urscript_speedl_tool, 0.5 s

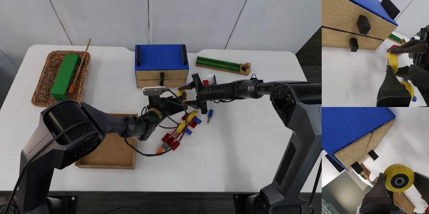R 118 659 410, -78 58 23, 33 70 -64, 58. L 77 628 374, 55 41 73, 78 -56 -28, 36. Camera 733, 3 88 47, 100 -3 0

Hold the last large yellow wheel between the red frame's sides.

speedl(in_tool([0.002, 0.004, -0.002, -0.01, 0.00, 0.00]), a=5) # right
rq_move(212) # right
speedl(in_tool([0.000, 0.000, 0.000, 0.00, 0.00, 0.00]), a=5) # left
rq_move(162) # left
